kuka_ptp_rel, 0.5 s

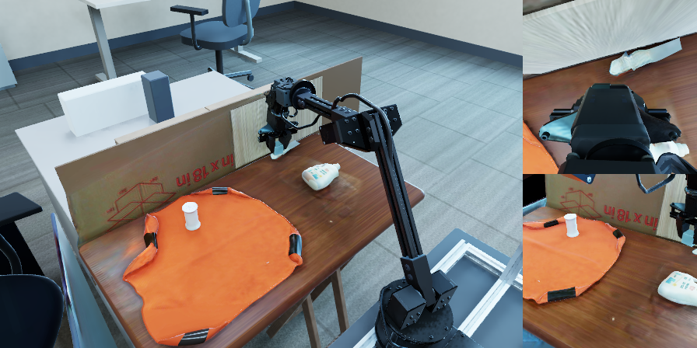R joints -14 39 -27 2 70 -1, 443 -123 54, 16 -5 -99, -25 -97 1, 23. Camera -97 369 521, 62 -51 -60, -64 -77 -1

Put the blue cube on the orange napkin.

PTP_REL {A1 1.84, A2 -5.23, A3 8.44, A4 -0.08, A5 -3.24, A6 1.69}
GRIP(0.0)
